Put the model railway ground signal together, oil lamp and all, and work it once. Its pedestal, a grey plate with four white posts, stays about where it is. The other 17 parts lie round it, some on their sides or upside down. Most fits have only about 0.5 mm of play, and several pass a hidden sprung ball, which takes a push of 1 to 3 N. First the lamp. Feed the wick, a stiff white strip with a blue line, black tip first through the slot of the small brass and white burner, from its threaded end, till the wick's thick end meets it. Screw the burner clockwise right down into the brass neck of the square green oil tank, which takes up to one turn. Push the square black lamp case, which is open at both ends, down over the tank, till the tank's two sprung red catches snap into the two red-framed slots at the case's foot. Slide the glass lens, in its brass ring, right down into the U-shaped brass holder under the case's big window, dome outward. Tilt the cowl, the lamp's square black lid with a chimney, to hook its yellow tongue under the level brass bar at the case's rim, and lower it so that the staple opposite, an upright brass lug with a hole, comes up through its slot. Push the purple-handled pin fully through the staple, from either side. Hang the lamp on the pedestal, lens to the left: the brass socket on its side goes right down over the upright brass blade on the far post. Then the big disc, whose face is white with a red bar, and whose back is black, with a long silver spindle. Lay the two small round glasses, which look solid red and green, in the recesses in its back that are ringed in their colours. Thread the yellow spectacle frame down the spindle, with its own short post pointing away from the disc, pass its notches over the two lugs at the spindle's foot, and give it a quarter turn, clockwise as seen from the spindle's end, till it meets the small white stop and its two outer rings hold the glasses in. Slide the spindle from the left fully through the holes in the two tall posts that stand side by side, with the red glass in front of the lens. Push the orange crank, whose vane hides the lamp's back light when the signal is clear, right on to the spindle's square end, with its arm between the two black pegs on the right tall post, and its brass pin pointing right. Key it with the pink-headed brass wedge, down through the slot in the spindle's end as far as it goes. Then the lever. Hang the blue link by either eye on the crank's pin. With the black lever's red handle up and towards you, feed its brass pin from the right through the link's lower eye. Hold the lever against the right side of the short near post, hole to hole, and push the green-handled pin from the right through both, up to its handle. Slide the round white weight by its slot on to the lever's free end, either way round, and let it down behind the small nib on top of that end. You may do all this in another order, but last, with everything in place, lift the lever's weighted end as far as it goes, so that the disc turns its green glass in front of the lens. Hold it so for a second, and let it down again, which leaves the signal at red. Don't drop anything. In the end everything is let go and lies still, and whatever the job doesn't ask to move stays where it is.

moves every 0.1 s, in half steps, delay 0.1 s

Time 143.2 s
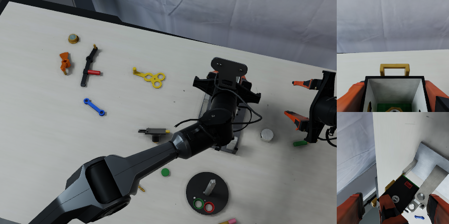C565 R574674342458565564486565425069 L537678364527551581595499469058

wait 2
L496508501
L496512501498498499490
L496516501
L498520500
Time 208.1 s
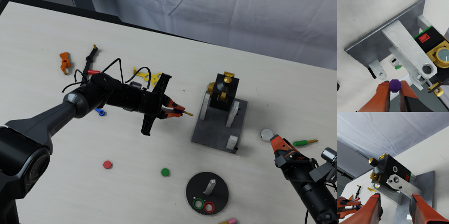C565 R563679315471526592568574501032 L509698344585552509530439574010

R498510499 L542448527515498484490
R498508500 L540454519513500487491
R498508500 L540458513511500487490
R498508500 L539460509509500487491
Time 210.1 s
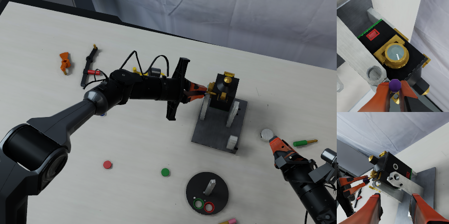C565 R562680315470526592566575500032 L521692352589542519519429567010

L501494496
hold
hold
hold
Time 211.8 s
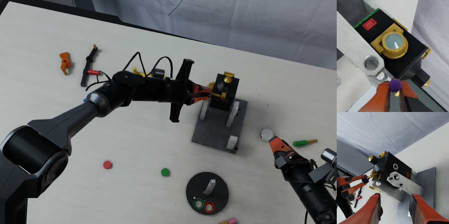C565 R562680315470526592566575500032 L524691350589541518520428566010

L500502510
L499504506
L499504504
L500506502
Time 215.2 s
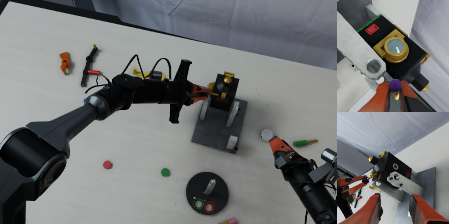C565 R562680315470526592566575500032 L522692350588543522517429568010

L500494500
L500494500
hold
hold
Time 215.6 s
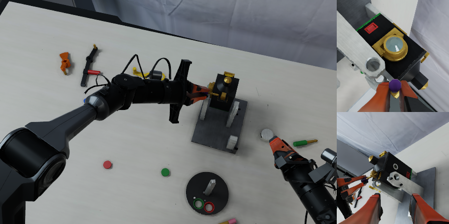C565 R562680315470526592566575500032 L522691350588542523517428568010

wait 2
L497502503500502502490
L493502506
L499502504
L509498502
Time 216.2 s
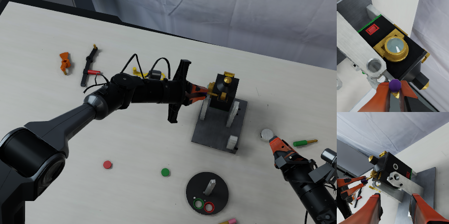C565 R562680315470526592566575500032 L521692350587543522519428567010

L514498499
L518500498
L514502499
L512502499
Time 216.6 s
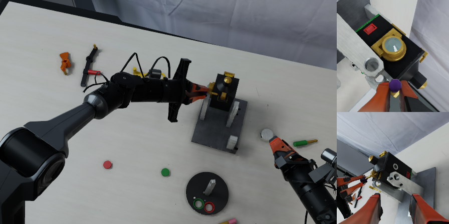C565 R562680315470526592566575500032 L522691350588543522519428567010

L509504502
L505506505
L505506505
L505506505
L505506503
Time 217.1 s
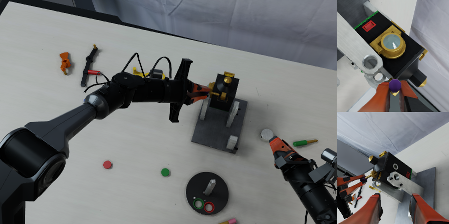C565 R562680315470526592566575500032 L523690350588542522518428567010

L502508501
L502506501
hold
hold
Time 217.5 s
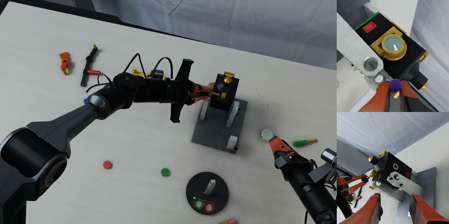C565 R562680315470526592566575500032 L523691350588543522518428567010

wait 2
L502500500500502500490
L503500497
L505500497
L507500496
L512500491500504500490
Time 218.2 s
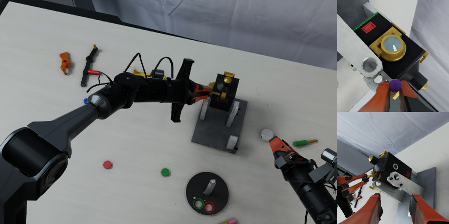C565 R562680315470526592566575500032 L524691350588543522518428567010

L514498490
L516498488500504500490
L519498483500506498490
L519498483
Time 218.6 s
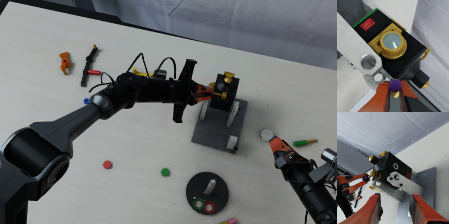C565 R562680315470526592566575500032 L526691349588543521520428567010

L518498488
L521498485
L521498487
L520496483
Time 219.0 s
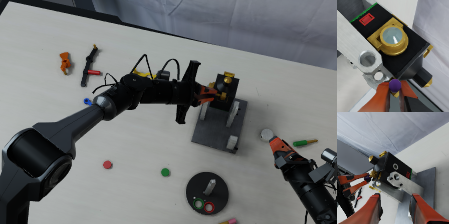C565 R562680315470526592566575500032 L528691348588543521520427566010

L520496481497506497490
L518496481497506497490
L518496479495506497490
L515494476495508497490
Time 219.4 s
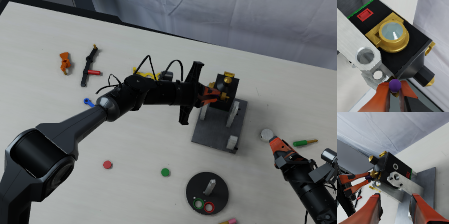C565 R562680315470526592566575500032 L529691348588543521519428567010

L513494476497508497490
L513494478497508497490
L513494478499508496490
L513494478499508496490
L513494478500508498490
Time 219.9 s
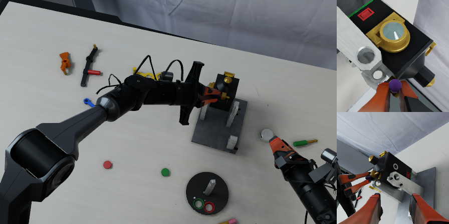C565 R562680315470526592566575500032 L529691348588543521519428567010

L513494478497508497490
L511496479497508497490
L511494479497508497490
L504498493500504498514
L497502505501500498513
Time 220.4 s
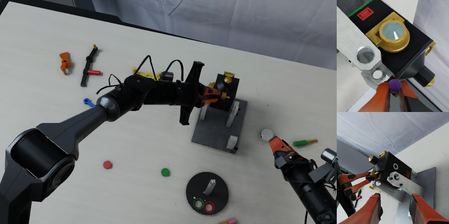C565 R562680315470526592566575500032 L530691348588542520519428567013

L497502505501500498510
L489504521502494501500
L470504528503490503500
L458500529503488503500
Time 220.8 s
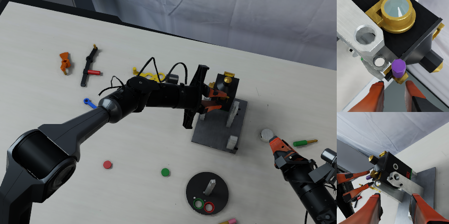C565 R562680315470526592566575500032 L532690344590540515521428566022

L442494524503490503500
L431482523503488503500
L424478518510492506500
L425482512515498511500
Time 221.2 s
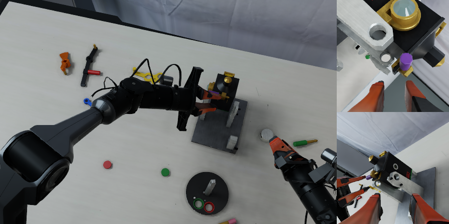C565 R562680315470526592566575500032 L525687341590540514522428565022

L433494504522506515500
L438504501528510520500
L443512495532514523500
L447516492537516524500
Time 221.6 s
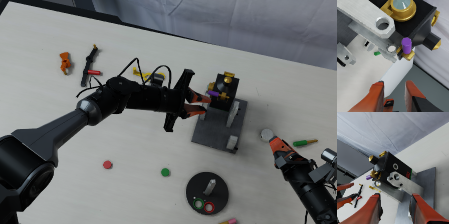C565 R562680315470526592566575500032 L519687337588546509535422552022

L449518494537520524500
L452520495536520522500
L453522495536520522500
L453522495538522522500
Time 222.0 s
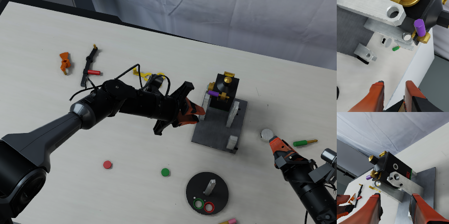C565 R562680315470526592566575500032 L515688333585553502550419530022

L456522496538522522500
L457522494538522522500
L456522496536522522500
L456522498536524520500
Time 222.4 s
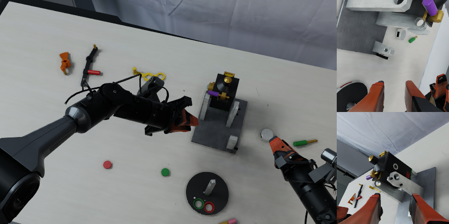C565 R562680315470526592566575500032 L511690330580560498560420509022

L458522496536526520500
L458524496536526520500
L458524496536526520500
L458522498535526518500
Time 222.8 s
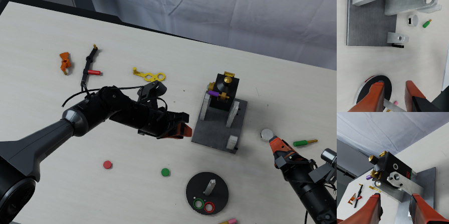C565 R562680315470526592566575500032 L507693326572569492566428481022

L467516508526516514500
L468514512526514512500
L468512512523514511500
L468512512523514511500
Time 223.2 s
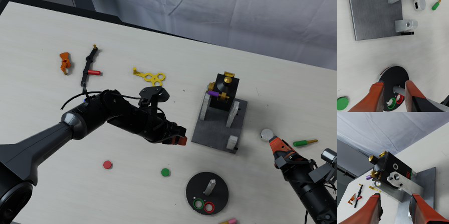C565 R562680315470526592566575500032 L505694324568573490566433466022

L473508517518506508500
L473508517518504508500
L473508517518506508500
L473510517521508509500
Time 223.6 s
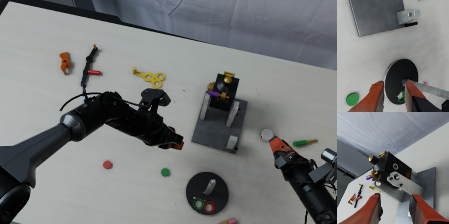C565 R562680315470526592566575500032 L504695322564576488565438456022

L473510517521508509500
L476508518516506506500
L478506522514500505500
L481504525511496503500
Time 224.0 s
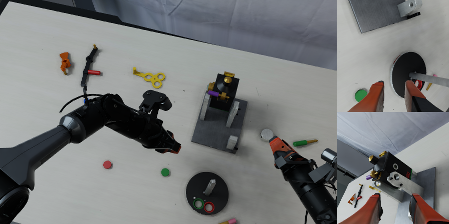C565 R562680315470526592566575500032 L503695321561578487563442448022

L484502527509492502500
L484502527509492502500
L484500527508492500500
L486500526508492500500
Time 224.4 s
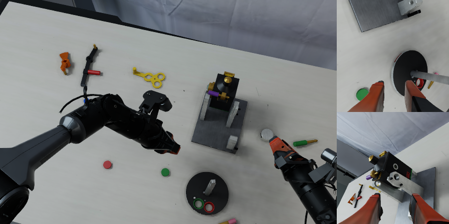C565 R562680315470526592566575500032 L502696321561579487563443447022

L489500523506492501500
L491500523506492501500
L494500518504494501500
L496500509
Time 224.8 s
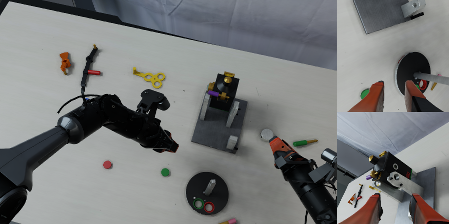C565 R562680315470526592566575500032 L501695323560579491564445447022

hold
hold
hold
L492506492507512504500
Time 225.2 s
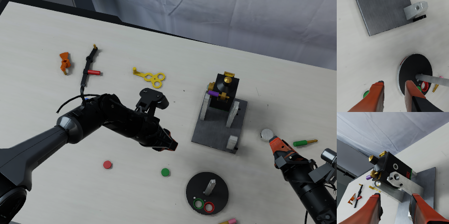C565 R562680315470526592566575500032 L501695324560579491565445447022

L482512486515524511500
L475516481522534515500
L472518476525540517500
L471518474523542517500
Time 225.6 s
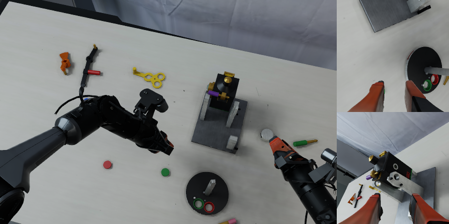C565 R562680315470526592566575500032 L497696323554584492560455434022

L473518472521544518500
L471518472520546516500
L469518473518546516500
L469518473519546518500
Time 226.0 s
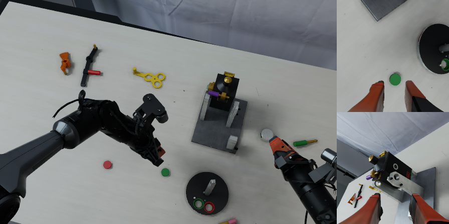C565 R562680315470526592566575500032 L494698321545589493546470417022

L469516473517546519500
L467516473517546519500
L465514475515546519500
L464514478515546519500
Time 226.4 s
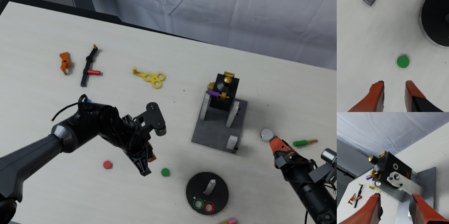C565 R562680315470526592566575500032 L489699318534594494525484404022

L464514478515546519500
L462514478515546519500
L462514480513548521500
L461512483513548521500
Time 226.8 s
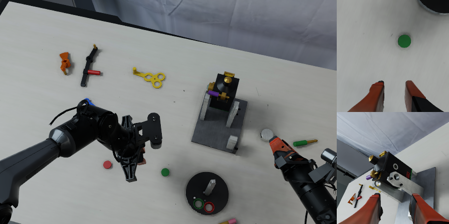C565 R562680315470526592566575500032 L486701317524597496505494400022

L461512483511546522500
L459512485511546522500
L459512485511546522500
L458512488510546522500
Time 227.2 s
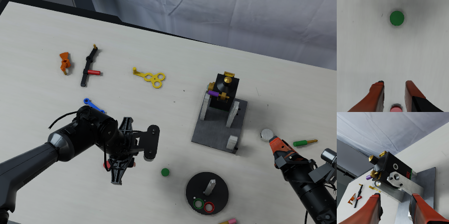C565 R562680315470526592566575500032 L480702315512599500478503402022

L458510490510546522500
L459510491510546522500
L457510492508546523500
L457510494508546525500
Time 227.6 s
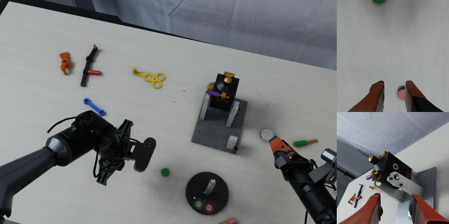C565 R562680315470526592566575500032 L476703314504600505458506409022

L458510496508546525500
L458510498506546525500
L460510497506544525500
L470508497505532519500
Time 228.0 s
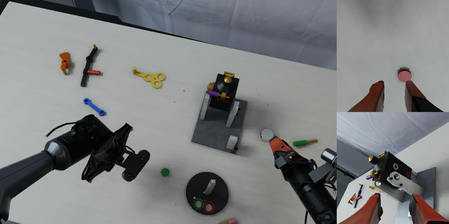C565 R562680315470526592566575500032 L470705313493599511435504424022

L478512495501524514500
L483514496500518510500
L485516497500516510500
L485518499500516510500
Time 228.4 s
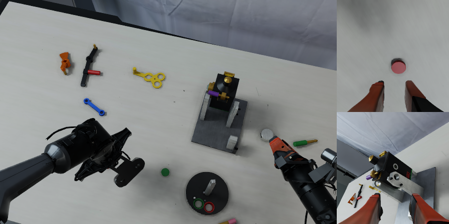C565 R562680315470526592566575500032 L467706312489599513429501429022

L488518501500516510500
L488520501500516508500
L491520498498512509500
L493518496498508507500
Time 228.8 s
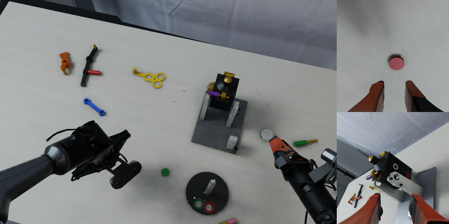C565 R562680315470526592566575500032 L465708313487598516425501434022

L495514495497506505500
L497512495497504505500
L497510495497504505500
L497510495497502505500
